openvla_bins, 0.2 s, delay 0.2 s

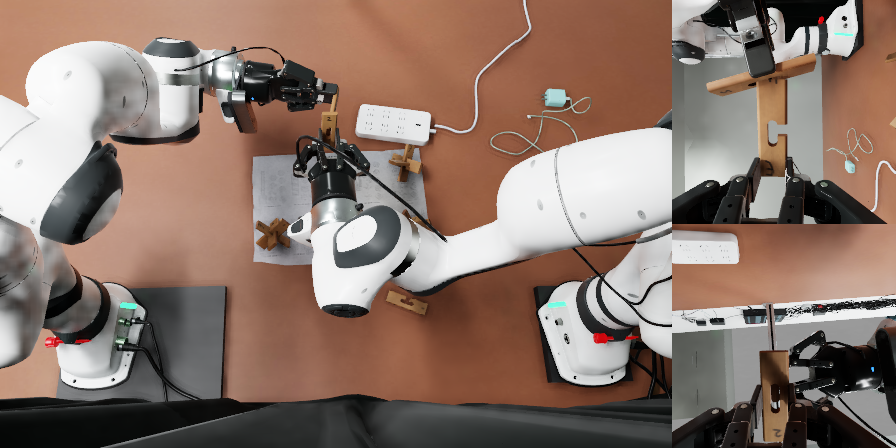R -13 -163 886, -7 -83 55, -100 3 -9, 27. L -10 -251 925, 99 16 -4, -1 32 95, 27. Camera 1102, 1 -33 -94

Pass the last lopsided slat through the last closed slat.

128 128 128 128 135 139 1 128 128 128 128 128 128 1
